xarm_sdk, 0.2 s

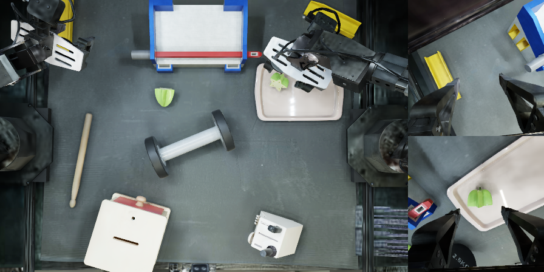R 164 -200 72, 0 0 -100, -51 -86 0, 60. L 244 277 123, 57 -26 -78, -43 -90 -1, 61. Camera -1 1 854, 3 -1 -100, 1 -100 1
right.set_servo_cartesian([164.2, -199.6, 71.6, 179.8, 0.1, -30.7])
right.set_gripper_position(839)
left.set_servo_cartesian([244.4, 276.7, 122.8, -179.5, -38.5, -25.6])
left.set_gripper_position(850)

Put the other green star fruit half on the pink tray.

right.set_servo_cartesian([164.0, -199.6, 71.6, 179.9, 0.1, -30.8])
right.set_gripper_position(850)
left.set_servo_cartesian([257.4, 336.1, 101.5, -177.2, -23.9, -13.2])
